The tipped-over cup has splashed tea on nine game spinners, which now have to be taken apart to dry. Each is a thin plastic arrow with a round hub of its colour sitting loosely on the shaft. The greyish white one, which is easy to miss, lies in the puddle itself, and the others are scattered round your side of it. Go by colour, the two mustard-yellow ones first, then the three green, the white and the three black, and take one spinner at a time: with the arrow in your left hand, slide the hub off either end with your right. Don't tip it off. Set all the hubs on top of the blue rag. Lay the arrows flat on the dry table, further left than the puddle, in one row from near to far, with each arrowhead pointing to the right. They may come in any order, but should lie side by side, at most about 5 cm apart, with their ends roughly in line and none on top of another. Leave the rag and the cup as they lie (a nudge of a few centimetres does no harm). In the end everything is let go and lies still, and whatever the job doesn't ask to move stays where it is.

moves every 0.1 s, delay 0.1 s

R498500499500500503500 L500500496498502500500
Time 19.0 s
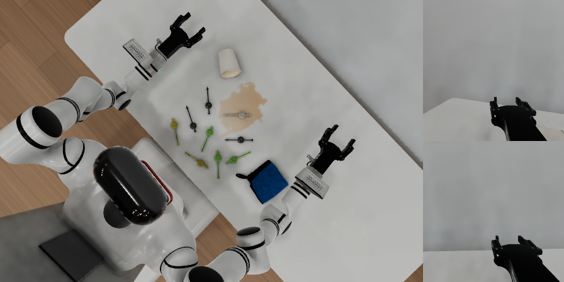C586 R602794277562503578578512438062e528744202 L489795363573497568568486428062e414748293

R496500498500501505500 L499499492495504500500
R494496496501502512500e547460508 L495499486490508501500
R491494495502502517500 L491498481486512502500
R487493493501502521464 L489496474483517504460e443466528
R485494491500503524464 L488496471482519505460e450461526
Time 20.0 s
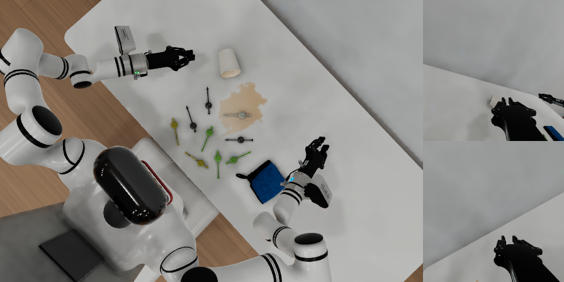C586 R585796270553545572547555431027e555709203 L487793335594527519531451419014e386722315

R483496490498506525500 L493498467485514509500
R482497491497507524500 L493499465484511511500
R482499491497507524500 L496497468485509512500
R482501491497507525500 L497498467485505514500e501471509
R482503489497508525500 L496499468487503516500e498474506
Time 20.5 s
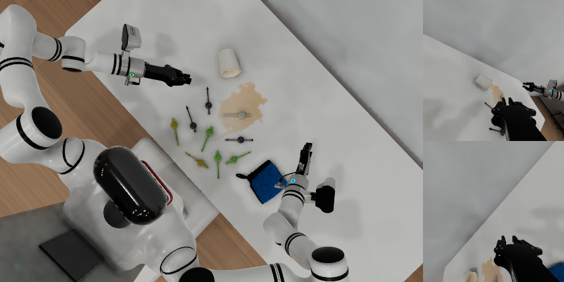C586 R574797265534569564509565425027e559690199 L484793316589545489527432432014e387707323

R482504490497509524500 L493500465488499519500
R481506489497509524500 L492502466489496521500
R481508488497510524500 L493502464489492522500
R482510485497511525500 L490507464490489525500
R481511484497511526500 L483516455489484528500e491571467
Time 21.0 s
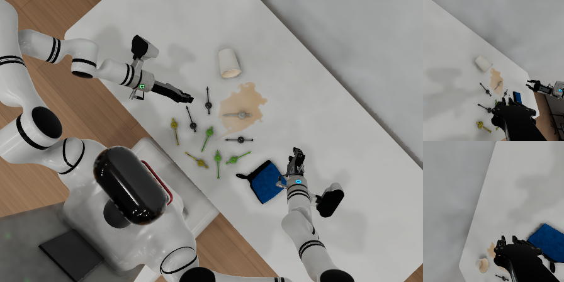C586 R563799262509581557467557424027e559685189 L484792300572567483552432448014e385704322

R482513480496512525500 L483521455491480531500e526575476
R480515480496514526500 L491519458495475531500e562577482
R477513484498514527500 L496518458498473531500e593571481
R475513485499514527500 L500516455500472531500e613561472
R475513485499515528500 L501515451500472530500e617545459
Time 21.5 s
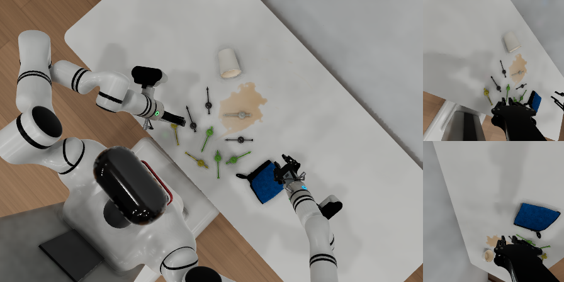C586 R553804256483582555431531434027e558696176 L477803283538592492591462482014e399730313

R477511488499513525500 L501513451501477526500e599525456
R480509491500512522500 L501511455500483520500
R485506495501508515500 L500508472500489513500
R490505496500505510500 L499505481500494509500e528494490
R495502498500502504500 L499502491500497504500e516492501
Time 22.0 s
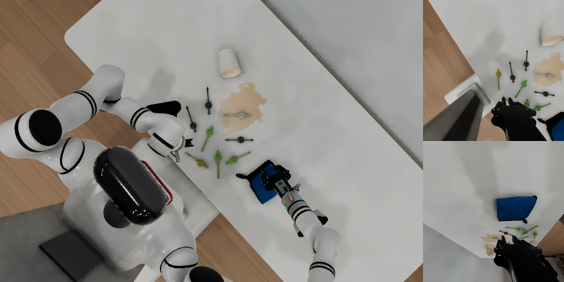C586 R544808251466573560414502449027e555707171 L476809266502600500598498518014e435741297

Re497505496 L502499498
hold
R499501499
R498501499
hold
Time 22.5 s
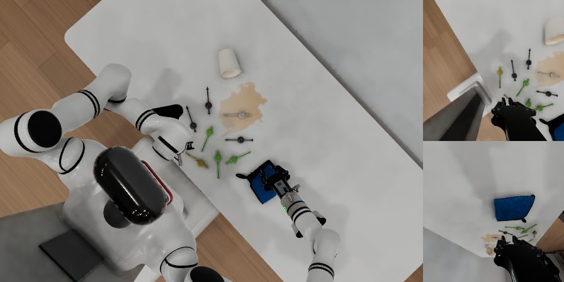C586 R543808251466572560413500450027e554708170 L476809265500600500598500519014e439739298

hold
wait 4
L497505507
L494510514
L488520527e480493524
L486527535e473491528
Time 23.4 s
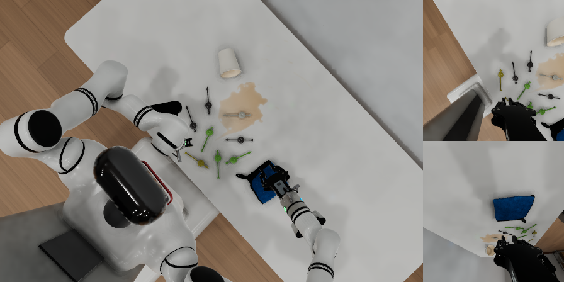C586 R543808251465572560413500450027e554708170 L475812268500600499598500518014e436739300

L488529532
L492529520
L497523507
L499519503
L500513500
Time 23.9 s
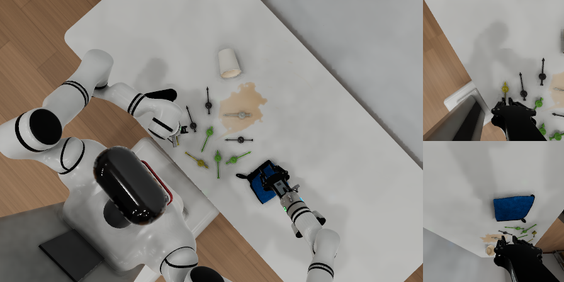C586 R543808251465572560413500450027e554708170 L471825278500600500598500519014e427738306

L500508498e503498501
L500504498e504497503
hold
hold
hold
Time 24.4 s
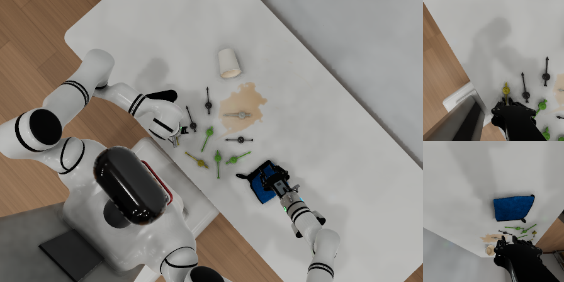C586 R543808251465572560413500450027e554708170 L471828278500600500598500519014e427738307

hold
L500501500
L500502500
L500503500
L500504499
L500504499
L500503498e504497502
L500500500
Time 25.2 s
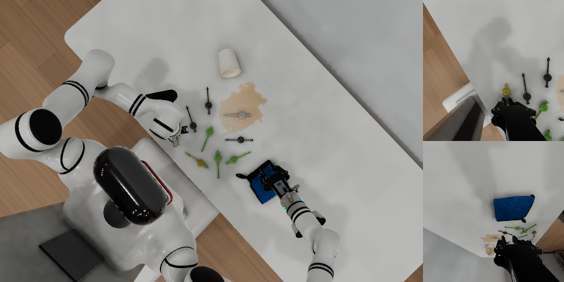C586 R543808251465572560413500450027e554708170 L470829278500600500598500519012e427738307

L500500500
L500498499
L500497499
L499497500
hold
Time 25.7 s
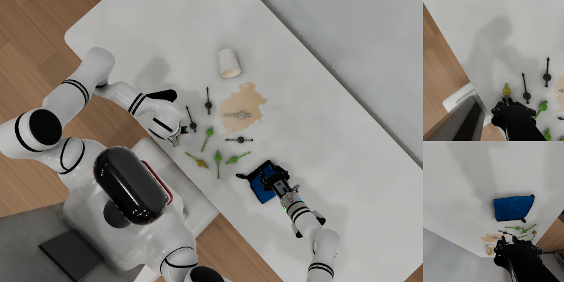C586 R543808251465572560413500450027e554708170 L470828278500600500598500519013e428737307

hold
hold
L500501499500500501496
L500502499
L500502499
L500502499
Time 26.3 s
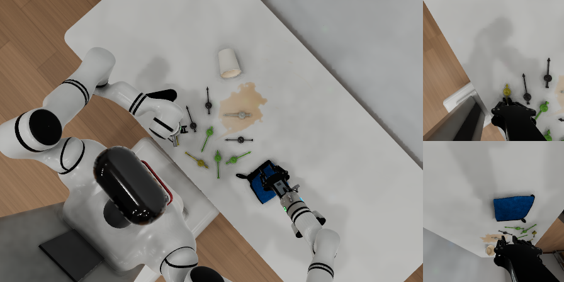C586 R543808251465572560413500450027e554708170 L470828278499600500598500520008e428737307

L501501499500500499492
L501501499500500499492
hold
Le504497502
Le504497502
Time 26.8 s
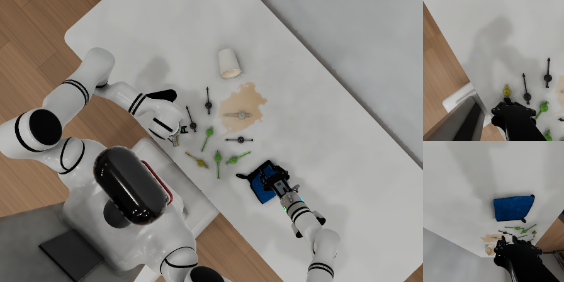C586 R543808251465572560413500450027e554708170 L470829278500600500598500520002e428737307

hold
hold
hold
L500495500
L500491500
L501480500500503501499
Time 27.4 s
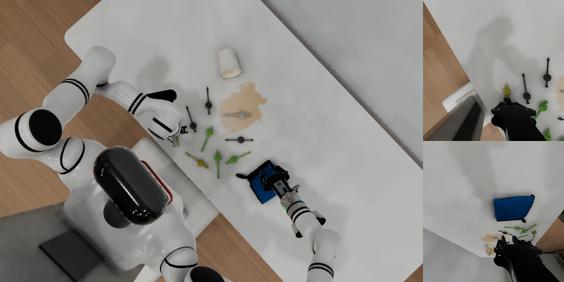C586 R543808251465572560413500450027e554708170 L470828278501600500598499520002e429735309

L502472501500505501499
L508472503501516500499
L512477504501525500499
L521485504501536500499
L525492505501544500499
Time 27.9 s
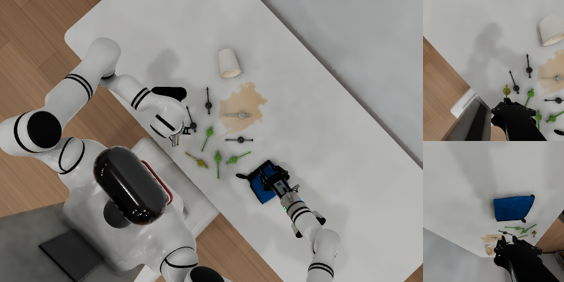C586 R543808251465572560413500450027e554708170 L474816278500600500600500491002e435729312

L529496505500547499499
L529498506500548500499
R497499502500500500511 L529499506501547500499
R494499504500499501511 L529499504500547499499
R485498511501496501508 L529499501500548500499e524479492
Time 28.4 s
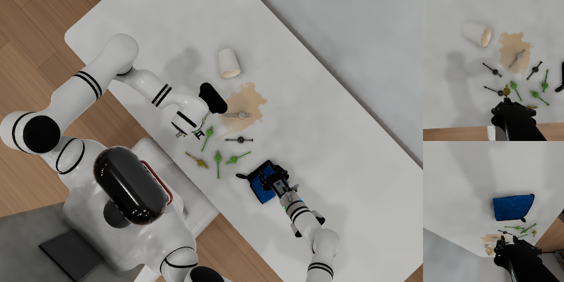C586 R542808251465572560413500450033e554708171 L488815282500600500555500417002e447719312

R478496518501494500500 L528499502500548500499e524481490
R466495527502492501500 L526498501500548499499
R461494531502490501500 L521499501500547499499
R457496533502489501500 L513500499500545500499
R458497533503489500500 L508499499500543500499
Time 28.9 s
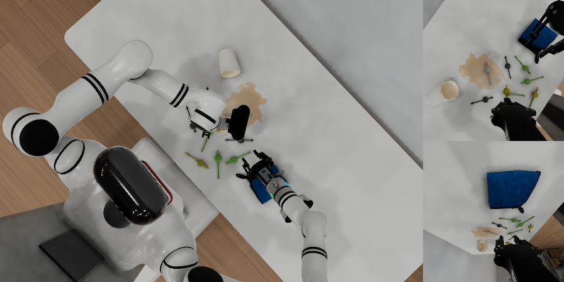C586 R528807261457570556420499440037e556710178 L499815283501600500468500405002e456712308

R462499529503491501500 L502500498500533501499
R466501525502492501500 L501500499500523501499
R475505520501494500500 L500500500500513500499
R480506517501496500500 L500500498500504500499
R487506511
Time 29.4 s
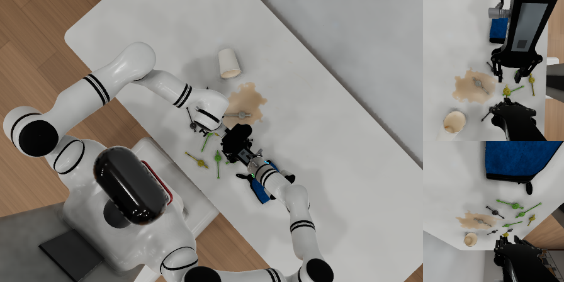C586 R512807273449568552428500430037e555713190 L501815283500600500430500429002e458711307

R490504507
R496502504
R499501502
hold
hold
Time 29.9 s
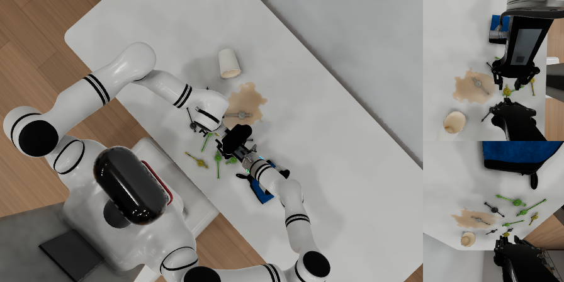C586 R509809275448568552429500429037e554716194 L501815283500600500429500429002e458711307

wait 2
R498503503
R495506505
R491509508
R490511511
R492508508
R494505505
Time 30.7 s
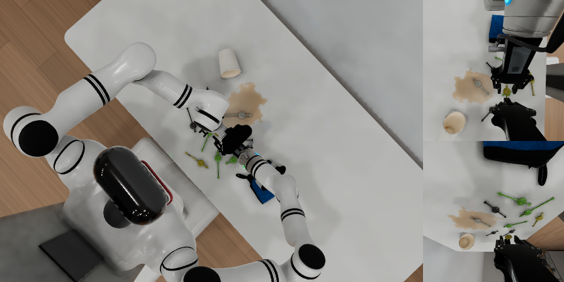C586 R506812278448568552429500429037e553718197 L501815283500600500429500429002e458711307

R498503502500500500476
R499501501500500500476
R500500500500500500484
R500500500500500500494
R500500500500500500494
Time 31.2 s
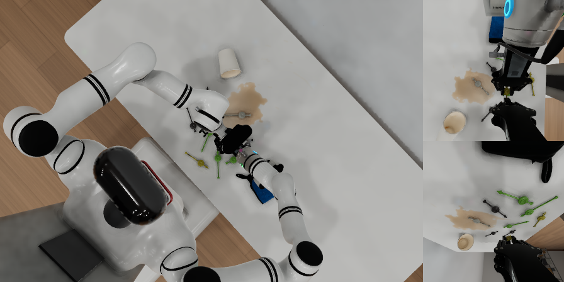C586 R505814279448568552429500429020e552720198 L501815283500600500429500429002e458711307

R500500500500500500494
R503499498500500500504
R505499495
R513499488
R518499482
R524500477 L498500502
R526500475 L498500502
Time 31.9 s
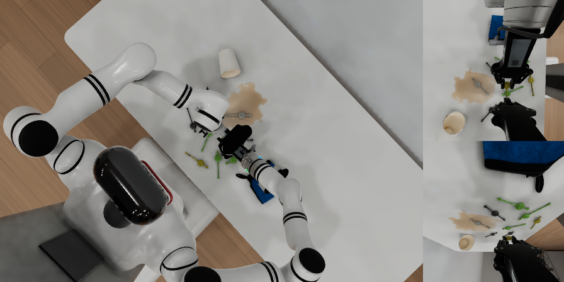C586 R509813274448568551430500429020e553719193 L501815283500600500429500429002e457711308

R531501470500504500500 L488500505
R534501466500507500500 L478499508
R540502459499512501500 L461499514
R543501456500515501500 L450499518
R545502453500517501500 L439500523
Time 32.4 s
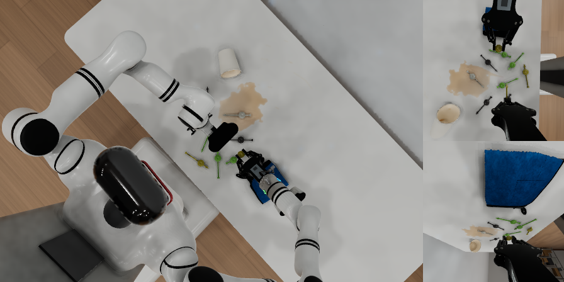C586 R526812260453567558423501436020e552717178 L488815285500600500429500430002e449710315

R544502452500517502500 L437500524
R542503453500517502500 L435506524
R540505455500517502500 L435511523e430506519
R530510464500513501500 L442517519e432513509
R523515473500510501500 L448522517
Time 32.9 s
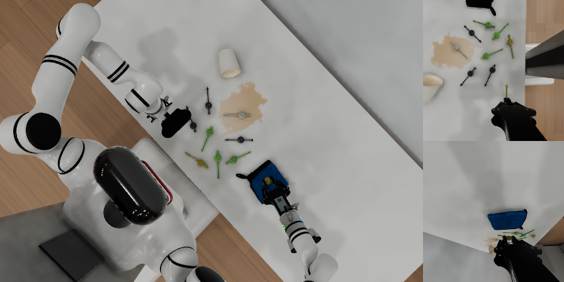C586 R547814239470566569409501459020e546718161 L457818295500600501428501431002e423710327

R510515487500506502500 L465521510
R503514495500503501500e490518504 L481518506
R499508501501501501514e492515503 L495513502e478518491
R496507499500500501509 L498510500e480519490
R497503499500500501506 L497507496498499500514
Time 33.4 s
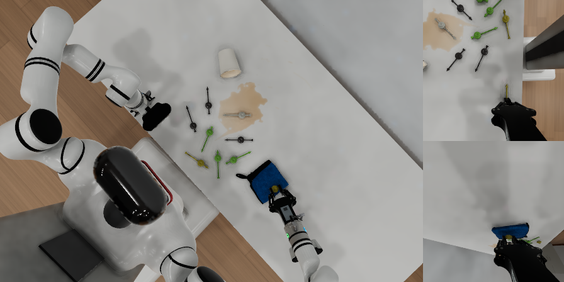C586 R552820234475565571406500466026e542724161 L445827300500600501429501430002e407716325

L498503497499500500512
L502500500500499499509e494506496
Le494505496
L499500498
L500500498
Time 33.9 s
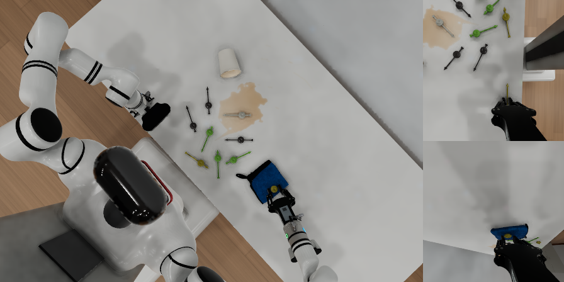C586 R551820233474565571406500466029e542725161 L444828299500600500429500430013e403719323

L502499499
hold
hold
hold
hold
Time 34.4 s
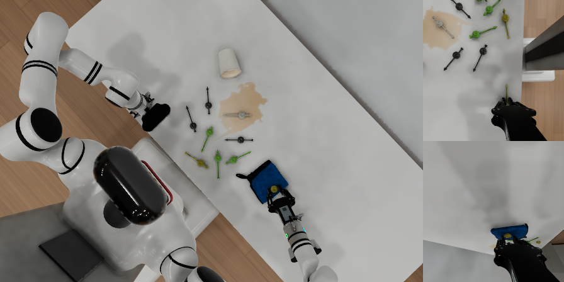C586 R551820233474565571406500466029e542724161 L444828299501600500429500429013e403719323

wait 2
R500495500 L501491500
R500491500 L501481500
R501481500 L504473498
R501474500499499499500 L506469495500499501500
R497475505498495498500 L517478483500497500500
R493480509497493498500 L525490474501496500500e532518493
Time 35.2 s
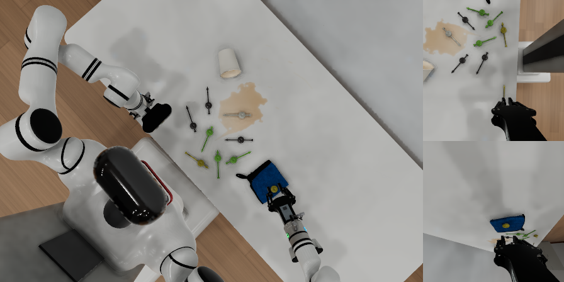C586 R550812235473565571406499465029e544718158 L447817296500600500431500428013e407716325

R487487518496489497500 L537497458500496500500
R484493523496487496500 L544499450499495500500
R485496525497487496500 L547500446499495499500
R487498522497488497500 L546500445499495499500
R492499515498492498500 L540500451499496500500
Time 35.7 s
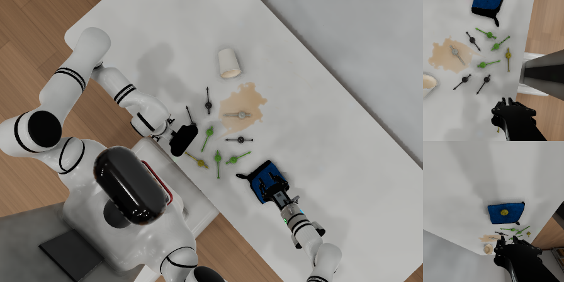C586 R542808244463570561414499448029e550711163 L465816277500600501441500419013e429727316

R494498511499495499500 L535500457499496500500
R497501504 L522500470e533496479
R500500502 L514499479500499500500e524492488
L507499493
L503500497
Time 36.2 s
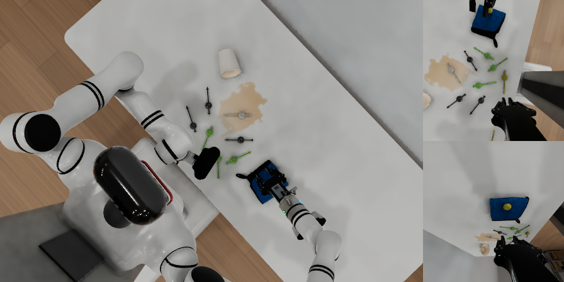C586 R540807247460572557418499443029e553710168 L478816263500600500446500416013e447729304

hold
hold
L504505497
L507510495500501500500
L512518491499503500500
L515524488e514498486
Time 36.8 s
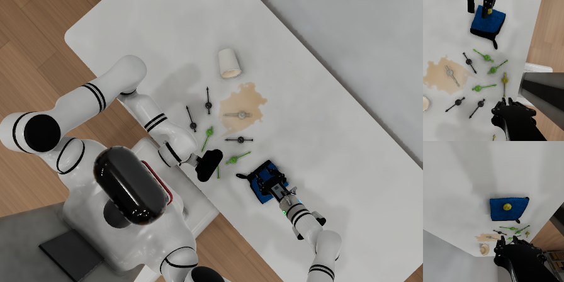C586 R540807247460572557418499443029e553710168 L481819261500600500445500417013e448729302

L511522490500501500500e513496488
L507517493
L503512497500501499495
L501510498500501499495
L500506499e504497499
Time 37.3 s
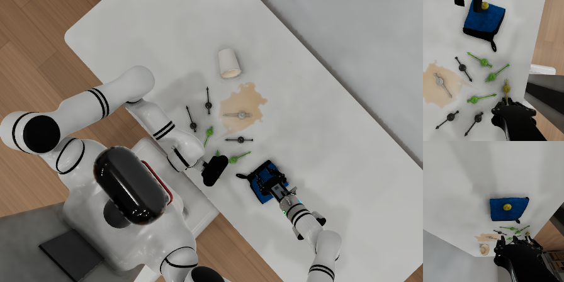C586 R540807247460572557418499443029e553710168 L484828258500600500443500418010e452730298

L501503499e505494500
L502501501500500500493
L501501503500500500493
hold
hold
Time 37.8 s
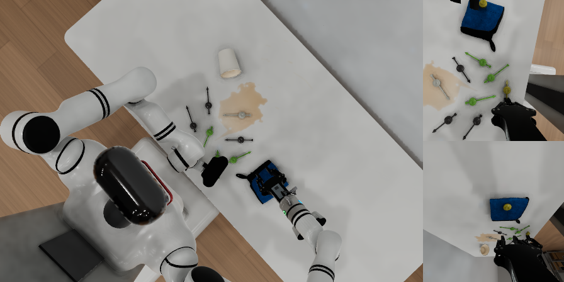C586 R540807247460572557418499443029e553710168 L484829258500600500443500418002e453729297

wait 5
R496500504500499500509 L500495500
R492499507501498500509 L500491500
R482497516501497500506 L502481502
R475497522501496501500 L503473505
R466495531502494501500 L509473515501502500499e509475514
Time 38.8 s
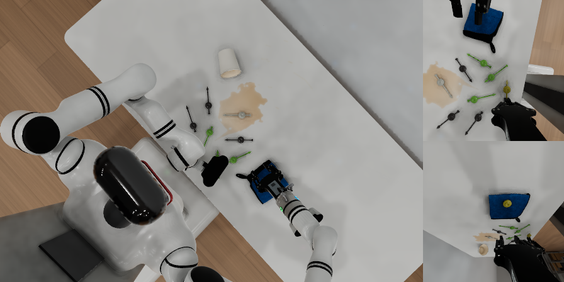C586 R536807251459572556419499441037e554710171 L485824258500600499443499418002e454726299

R462496535503493501500 L513477524501504500499e509472516
R460496537503492502500 L524484537501507499499
R461498535502492502500 L528491543501507499499
R465500531502493501500 L527496545501505500499
R469501528502494501500 L525498541501506500499
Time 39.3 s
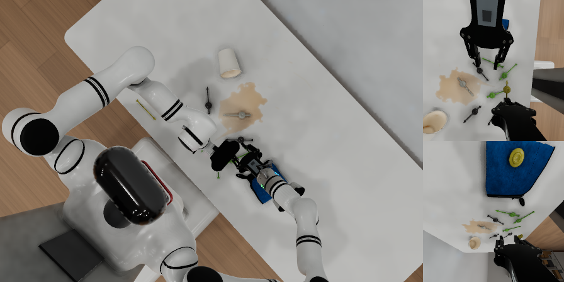C586 R519807266452570553426499433037e555713182 L493816272500600499433499426002e456717306

R475504522502496501500 L519499530501504500499
R480506518 L513499520500502500499
R486506511 L507499508
R490503507 L503499504
R495501504
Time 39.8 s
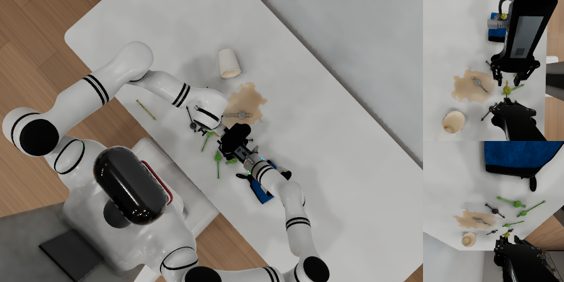C586 R510809274449568552429500430037e554717191 L500816284499600500429499430002e456714307

R497500501
hold
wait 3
R496503503
R494506506
R491510508
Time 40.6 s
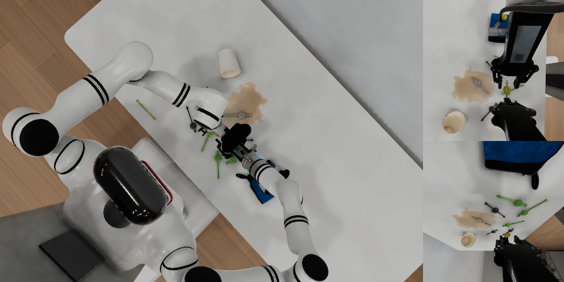C586 R508810276449568552429500430037e553718192 L500815284500600500429499430002e456714307

R489512510
R491509508
R494504505
R498501502500500500476
R499500501500500500476
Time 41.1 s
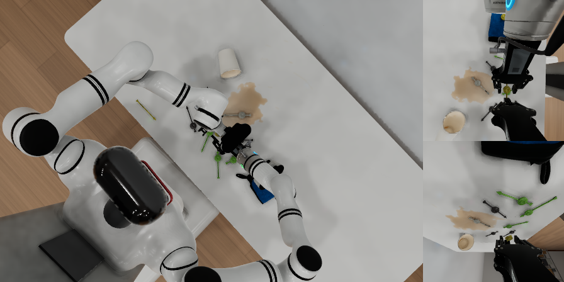C586 R505814279449568552429500430034e551721195 L500815284500600500429499430002e456714307

R499500501500500500484
R499500501500500500494
R499500501500500500494
R500500500500500500494
R500500500500500500504
R502500498
R505499495
R512499487
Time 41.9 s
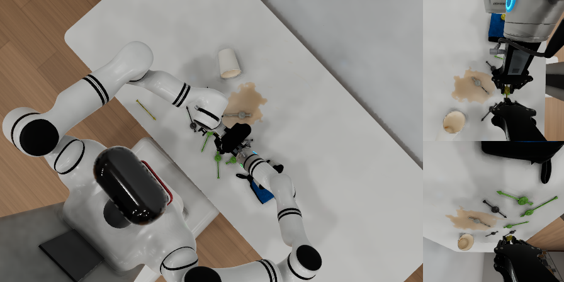C586 R505814279449568552429500430020e551721195 L500815284500600500429499430002e456714307

R518499481
R523500477
R526500476
R531501474499503501500 L493500503
R534501473500506501500 L485500506
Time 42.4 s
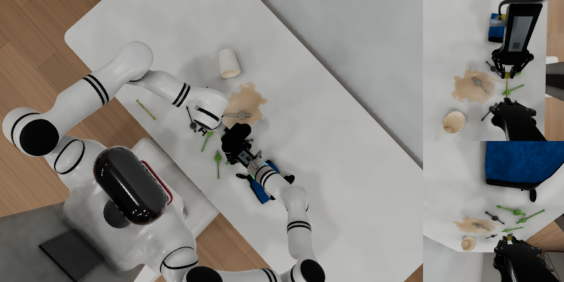C586 R514813270448568552429501429020e552720187 L500815284500600500429499430002e455714309

R542501468500511501500 L468501514
R546501462500515501500 L455501520
R550503459499518501500 L442501527
R549503458499520501500 L438500530
R549502460500520501500 L435505532e440490530
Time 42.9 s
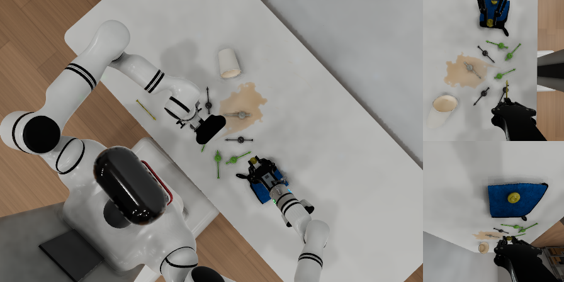C586 R536813255460567563416501446020e550719171 L480815291500600499428499431002e440713320

R548503459501520501500 L435509531
R540508465500517501500 L440515528
R531514471500514502500 L445520524
R517515485501509502500 L460521516
R506516493500505502500 L474519510e466515493
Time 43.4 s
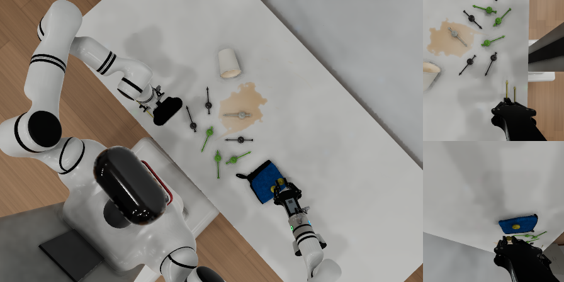C586 R557816239479566572404501472020e544721161 L451822303499600500428500430002e414711327

R500510499500502501514 L490515504e477519491
R501506501501501500509 L491514498
R500503502501500500506 L497508495499499500514
L501504497500500499512
L500502498500500500509
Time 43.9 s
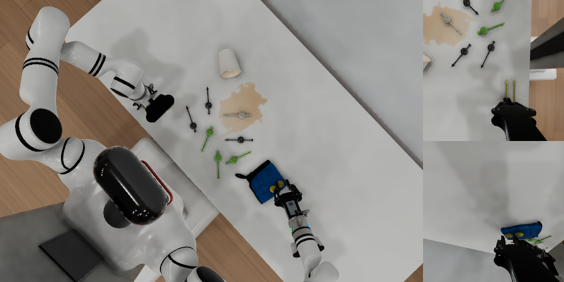C586 R558820238481565573403500475029e542726163 L447828306500600500429500429008e406716325

L500501497e496505497
L499500498e495505497
L498501498
hold
hold
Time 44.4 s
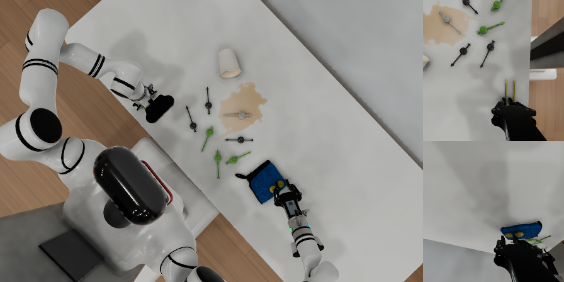C586 R558820238481565573403500474029e542726163 L446828305500600500429500429013e405717324

hold
hold
hold
hold
R500495500 L500490500
R500489500 L500480500
